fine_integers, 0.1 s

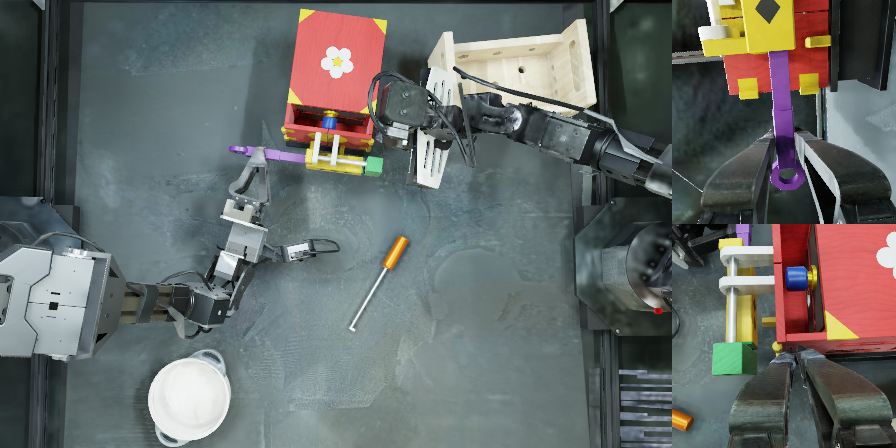R 181 -70 125, 9 70 -71, 99 -14 -1, 0. L 152 96 92, 95 -31 1, 1 0 -100, 13. Camera 3 4 952, 7 -2 -100, 0 -100 2
18065,-7029,12470,-18966,-16445,-7783,0,15180,9616,9165,-10345,14296,-14364,1322

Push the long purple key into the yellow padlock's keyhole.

18066,-7047,12467,-18956,-16475,-7802,0,15096,8617,9075,-10343,14405,-14384,0
